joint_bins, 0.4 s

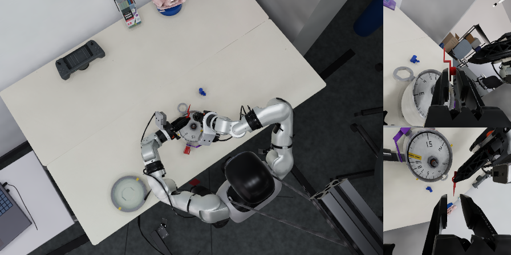R joints -132 -53 97 -28 20 41 50, 306 -8 219, 56 20 -81, 50 70 51, 22. L joints -66 44 -38 34 -72 45 -66, 330 28 175, 3 -100 -6, -71 -7 70, 12. Camera 76 163 1440, 17 -10 -98, -56 -83 -1

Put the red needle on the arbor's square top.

128 128 128 128 128 128 128 68 137 124 130 124 124 125 131 1
